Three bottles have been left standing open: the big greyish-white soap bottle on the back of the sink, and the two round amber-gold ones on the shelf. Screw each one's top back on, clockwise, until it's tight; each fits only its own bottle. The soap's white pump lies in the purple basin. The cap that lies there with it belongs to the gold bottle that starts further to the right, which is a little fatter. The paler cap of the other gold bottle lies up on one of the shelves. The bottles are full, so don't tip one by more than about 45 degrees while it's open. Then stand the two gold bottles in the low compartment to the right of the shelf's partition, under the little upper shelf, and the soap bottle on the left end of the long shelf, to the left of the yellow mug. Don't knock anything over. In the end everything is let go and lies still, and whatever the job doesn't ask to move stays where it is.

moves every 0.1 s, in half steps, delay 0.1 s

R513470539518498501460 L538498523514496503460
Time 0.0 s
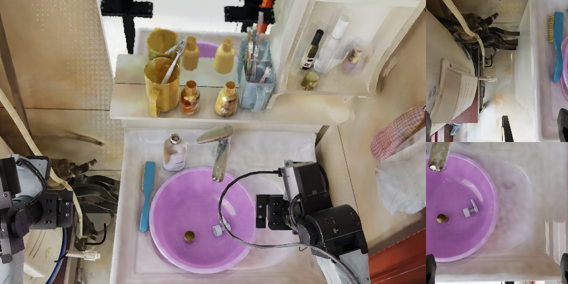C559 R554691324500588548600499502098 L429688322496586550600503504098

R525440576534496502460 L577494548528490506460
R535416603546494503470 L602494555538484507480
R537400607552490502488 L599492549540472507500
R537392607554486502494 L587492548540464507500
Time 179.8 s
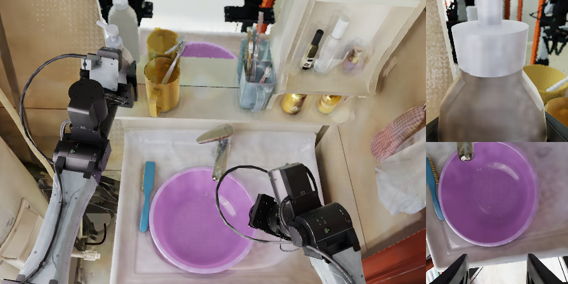C559 R542692319482591539593528477046 L462656392511509599599501489065

L510522507498506500490
L508530505
L508542505494504500490
L508550505492504499490
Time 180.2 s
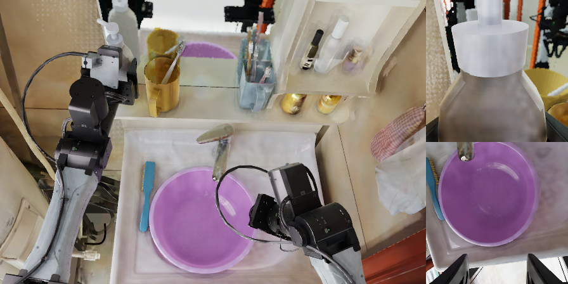C559 R542692319482591539593528477046 L462656394511506599599501489065

L506554504490504501490
L506550502492504501490
L506544502494504502490
L506546502494504502490
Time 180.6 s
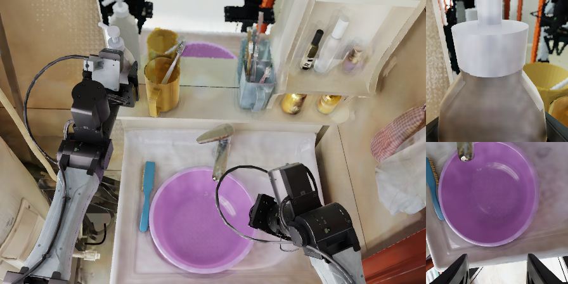C559 R542692319482591539593528477046 L462659394511507599599500489065

L506542500494504502490
L506540500494504502490
L506536498494504502490
L506530498494504502490
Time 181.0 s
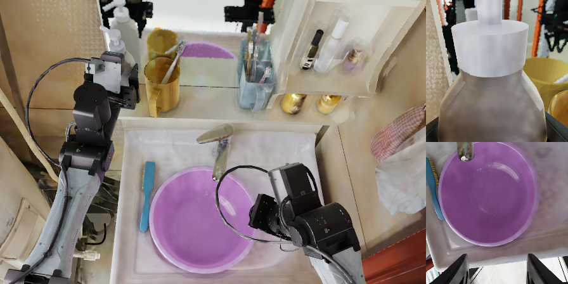C559 R542692319482591539593528477046 L462662395511508599599500489065

L506528498494504502490
L504526498494504502490
L506526498494504500490
L504526498494504500490
L506526498494504502490
L506526498494504502490
L506526498494504502490
L506526498494504502490
L506526498494504502490
L506526498494504502490
L504526498494504502490
L504522498
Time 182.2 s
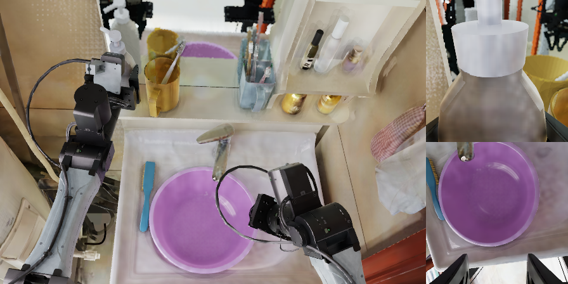C559 R542692319482591539593528477046 L462663395511508599599500489065

L504522498
L504522498
L504522498
L504520496
L504520498
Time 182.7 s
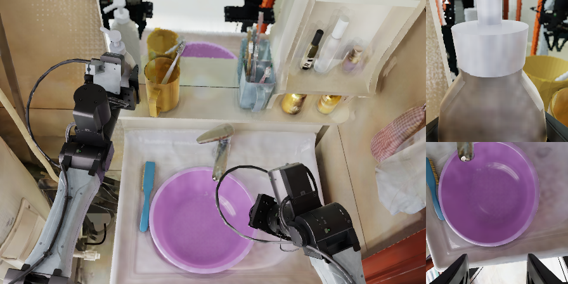C559 R542692319482591539593528477046 L462663395512508599599500488065

L504520498
L504520498
L504520498
L504520498
L504520498
L504520500
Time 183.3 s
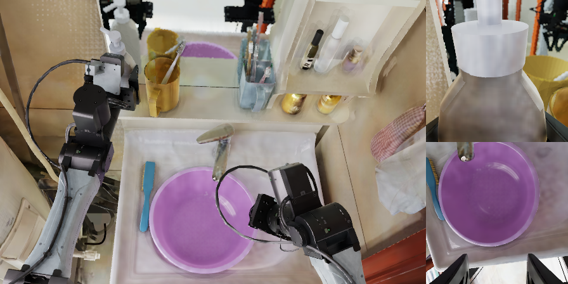C559 R542692319482591539593528477046 L462663395512508599599500488065

L504518502
L502518502
L502518502
L508506503500502500518
L512494503504504500518
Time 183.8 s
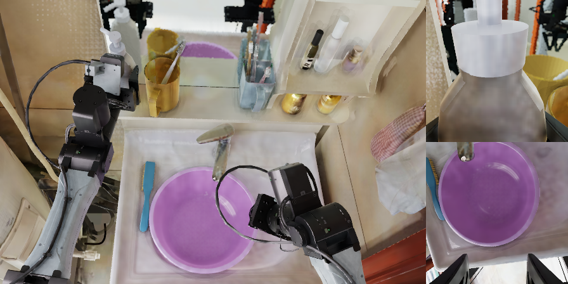C559 R542692319482591539593528477046 L463663394512508599599500488066

L512494503502504500514
L506490502
L504490504
L502490504
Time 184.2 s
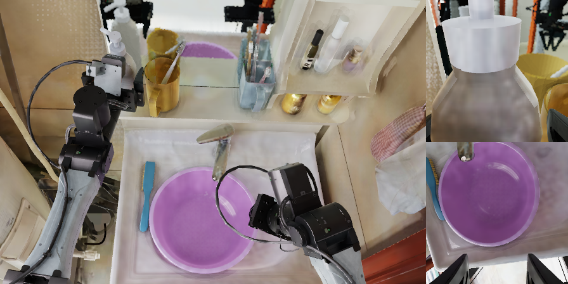C559 R542692319482591539593528477046 L463663394514508599599500486081

L499490482
L495490460
L491490433
L488478419506498500500
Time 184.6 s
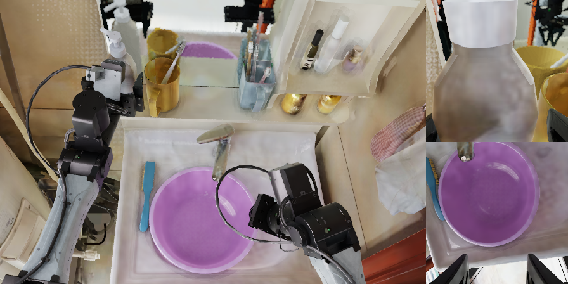C559 R542692319482591539593528477046 L463665390515510598599500485081

L489476429508498501500
L491482431506498500500
L491494431
L489500433
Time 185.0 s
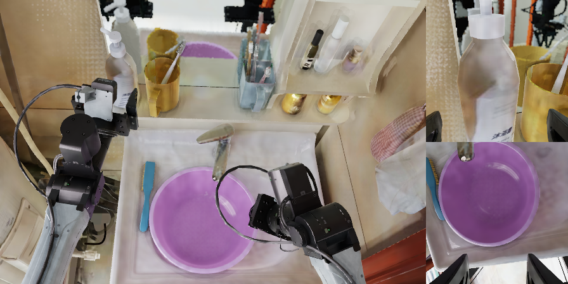C559 R542692319482591539593528477046 L461662377515507599599500485081

L488496437
L492496447
L493502459
L494504470
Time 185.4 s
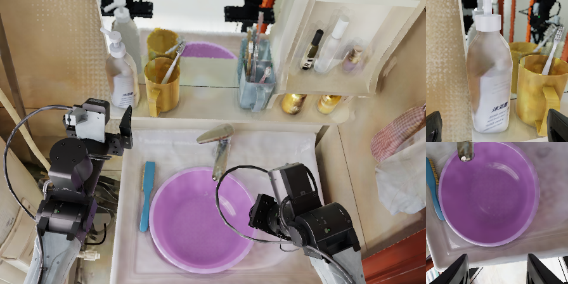C559 R542692319482591539593528477046 L460661365515506599599500485081

L496506476
L497506484
L497504488
L497504490
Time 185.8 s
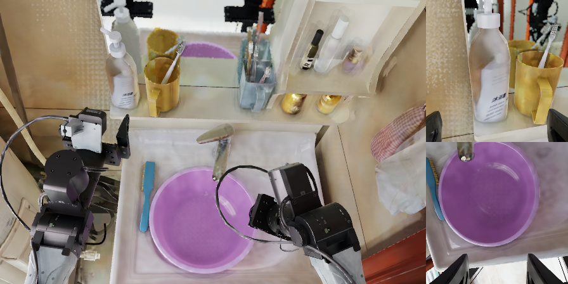C559 R542692319482591539593528477046 L459661360515506599599500485081

L497506488
L497504488
L497504488
L498504496
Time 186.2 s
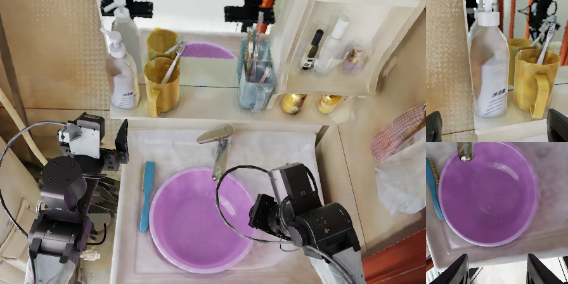C559 R542692319482591539593528477046 L459661357515505599599500485081

L498504502
L500506506
L500506506
L500506506
L500506506
L500506506
L498504506
L498504506
L498504506
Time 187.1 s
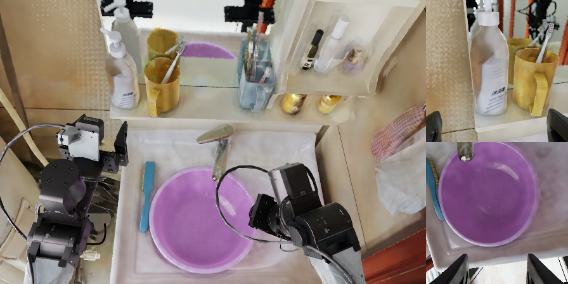C559 R542692319482591539593528477046 L459661357515506599599500485081

L498502506
L498502506
L498502506
L498502506
L498502506
L498502506
L500502504
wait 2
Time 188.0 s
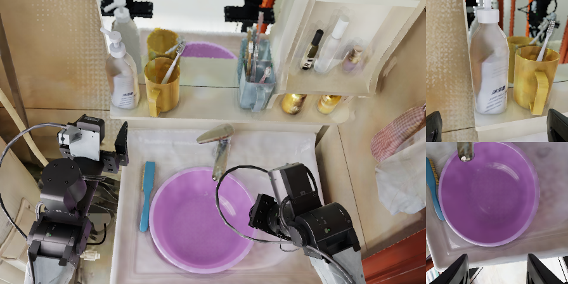C559 R542692319482591539593528477046 L459662357515506599599500485081

hold
hold
hold
hold
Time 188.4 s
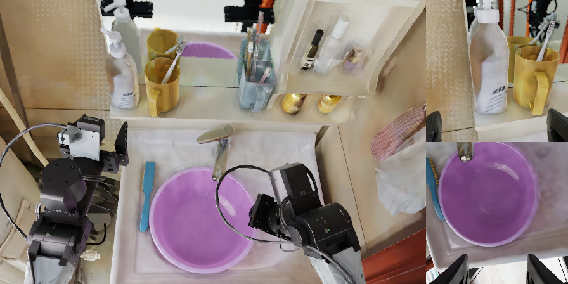C559 R542692319482591539593528477046 L459662357515506599599500485081

hold
hold
hold
hold
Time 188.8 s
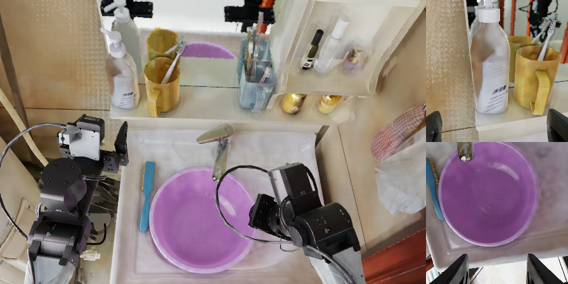C559 R542692319482591539593528477046 L459662357514507599599500486081

hold
hold
hold
hold
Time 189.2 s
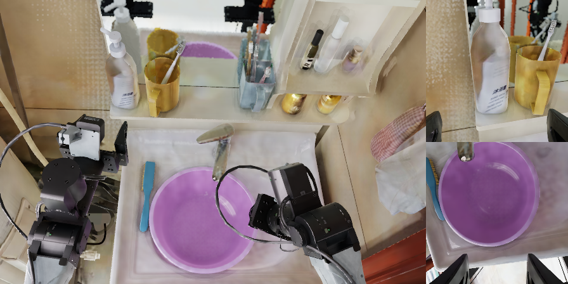C559 R542692319482591539593528477046 L459662357514507599599500486081

done
